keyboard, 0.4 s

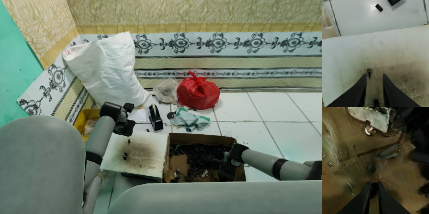R 287 805 292, -13 96 -23, 45 27 85, 11. L -160 622 450, 15 93 33, 96 -6 -28, 21. Base. Camera 818, -1 71 70, 100 1 0

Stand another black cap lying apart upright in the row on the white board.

R> a3 r4 w3 x3 L> x1
